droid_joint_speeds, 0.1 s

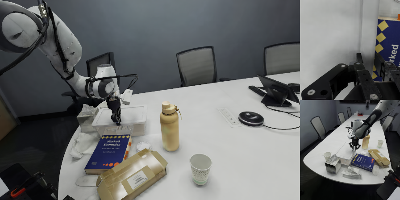R joints -4 47 11 -103 -15 150 -107, 646 86 129, 5 3 -100, -85 -52 -5, 26. Camera 132 -537 658, 71 52 -46, 54 -83 -11

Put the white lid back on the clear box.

[0.00, 0.00, 0.00, 0.00, 0.00, 0.00, 0.00, 0.95]
